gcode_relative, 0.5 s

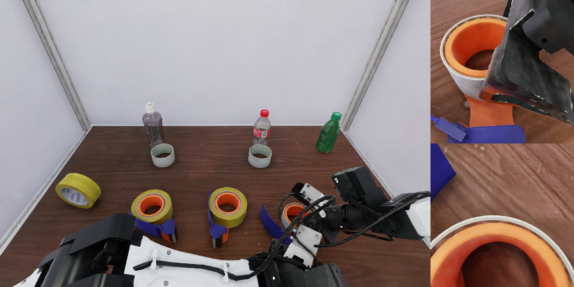R 251 -233 26, 38 47 -79, 76 -65 -2, 92. L 160 -181 48, 73 -41 -55, -50 -86 -3, 65. Camera -80 6 575, 77 0 -63, 0 -100 0

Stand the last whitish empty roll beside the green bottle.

T1 G91 G1 X-0.1 Y-0.9 Z-0.1 A0.2 B-0.3 C0.2 S93.0
T2 G91 G1 X0.0 Y0.0 Z0.0 A0.0 B0.0 C0.0 S65.8
